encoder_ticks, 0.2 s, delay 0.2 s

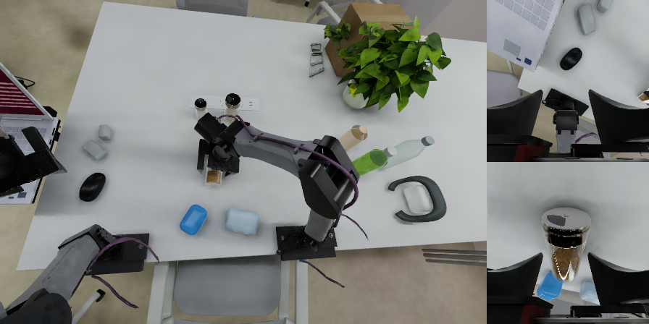R joints 48 114 78 -42 -3 52, 235 4 32, 11 19 -98, -6 -98 -20, 87. L joints 29 60 69 -75 0 0, 163 402 213, 36 20 -91, 49 -87 0, 86. Camera 7 3 707, 36 -14 -92, -5 -99 14
2595,3343,2937,1568,2018,2641,87,2383,2726,2828,1199,2047,2046,86

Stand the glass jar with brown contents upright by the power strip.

2596,3347,2929,1576,2020,2653,87,2383,2726,2828,1199,2047,2046,87
